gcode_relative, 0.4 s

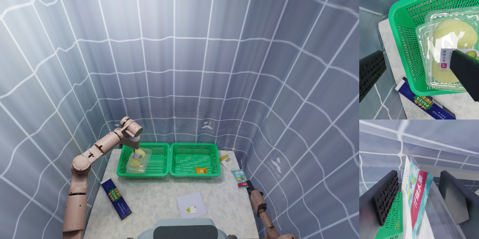R 472 -485 7, 97 10 -20, -18 -19 -97, 50. L 641 310 209, 19 14 -97, -26 -95 -19, 82. Camera -84 30 1229, 69 -4 -72, -3 -100 3

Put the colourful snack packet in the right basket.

T1 G91 G1 X21.8 Y1.7 Z-1.4 A0.0 B0.0 C0.0 S49.6
T2 G91 G1 X0.0 Y0.0 Z0.0 A0.0 B0.0 C0.0 S82.0
